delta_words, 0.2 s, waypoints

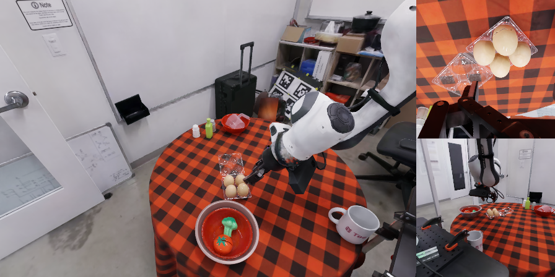R 127 516 435, -40 86 31, -63 -1 -78, 83. Camera 674, -3 63 78, 100 5 0

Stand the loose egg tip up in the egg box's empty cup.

R right 3 up 2 near 2 tipaway 0 open 1
